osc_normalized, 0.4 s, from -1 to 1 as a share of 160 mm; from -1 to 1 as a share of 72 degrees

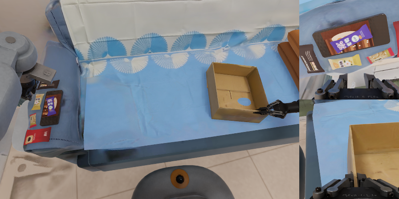R 438 -419 81, 19 84 -50, 97 -26 -6, 7. L 548 589 275, 14 43 -89, -97 26 -2, 30. Camera 156 161 843, 48 -6 -87, -13 -99 0

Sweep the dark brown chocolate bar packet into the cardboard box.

[0.000, 0.008, 0.012, 0.000, -0.003, 0.004, 1.00, -0.001, -0.003, -0.007, 0.000, 0.000, -0.002, 0.41]
